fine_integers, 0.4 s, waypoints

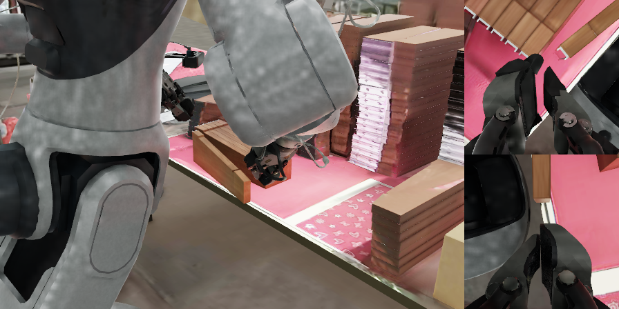R 181 -149 80, 13 60 -79, 97 -22 0, 0. L 242 161 106, 40 -47 -79, -76 -65 0, 0. Camera -411 -757 478, 60 70 -39, 75 -66 0
18064,-14939,8011,-20624,-16423,-7081,0,24179,16087,10632,24851,-11505,8610,0

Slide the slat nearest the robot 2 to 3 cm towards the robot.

18002,-14921,5933,-21135,-17017,-6215,0,23139,15970,8484,25449,-11737,7607,0
